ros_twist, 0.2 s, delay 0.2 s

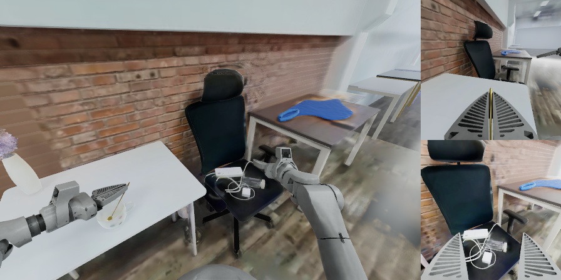R 534 -236 131, 91 0 -42, -1 -100 0, 119. L 360 384 130, 79 -56 -25, -57 -82 0, 4. Base. Camera -121 27 637, 86 2 -51, 2 -100 0

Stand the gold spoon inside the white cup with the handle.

right_twist: {linear: {x: 0.000, y: 0.000, z: 0.000}, angular: {x: 0.00, y: 0.00, z: 0.00}}
right_gripper: {position: 0.119}
left_twist: {linear: {x: 0.002, y: -0.008, z: 0.002}, angular: {x: -0.02, y: 0.00, z: 0.00}}
left_gripper: {position: 0.036}
cmd_vel: {linear: {x: 0.000, y: 0.000}, angular: {z: 0.00}}
